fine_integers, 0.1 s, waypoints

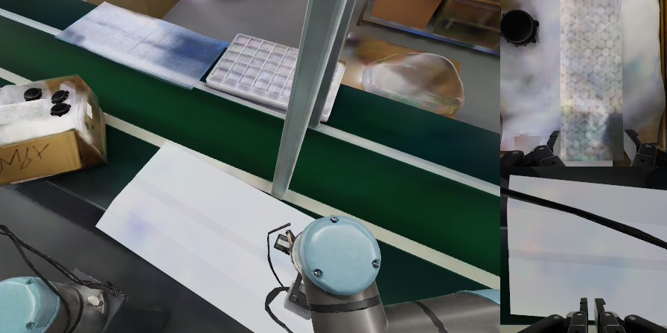R 319 -47 184, 21 0 -98, 0 100 0, 11. L 255 865 211, 0 0 -100, -75 -67 0, 73. Camera 160 9 759, 46 21 -87, 43 -90 1
31857,-4728,18409,-37,29277,55,1085,25474,86527,21148,28654,-12838,-28,7309

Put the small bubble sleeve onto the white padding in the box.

31864,-4799,18514,-30,29292,121,5300,25485,86443,22205,28653,-12842,-49,8298
